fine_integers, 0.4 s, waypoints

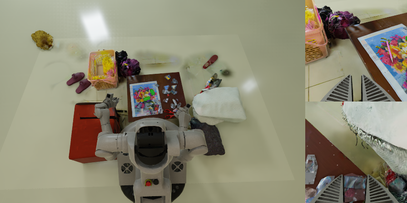R 432 -348 21, 37 -33 -87, -67 -74 -1, 44. L 553 312 133, 66 -22 -72, -32 -95 1, 17. Camera -189 -2 1484, 46 -1 -89, -4 -100 0
43241,-34765,2061,26826,-10344,7177,4365,55328,31182,13275,27655,-4479,11162,1739

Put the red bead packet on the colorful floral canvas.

43135,-37088,2288,26731,-10257,7144,4077,55317,31155,13273,27650,-4501,11175,1814
